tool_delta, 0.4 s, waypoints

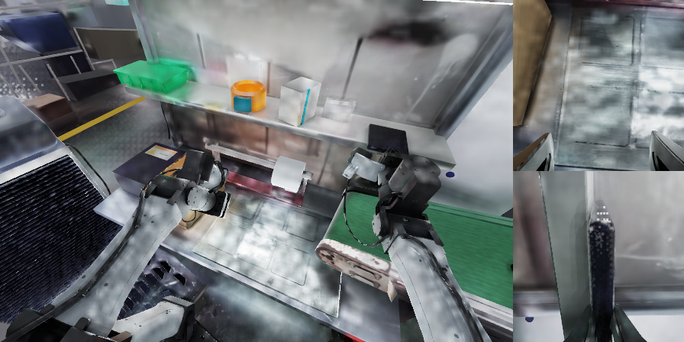R 355 335 417, 39 0 92, 0 -100 0, 12. L -117 503 381, 16 83 53, 96 0 -30, 63. Camera 731, 1 69 72, 100 -1 0

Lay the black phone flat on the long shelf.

R500498514500501500488 L500500500500500500499
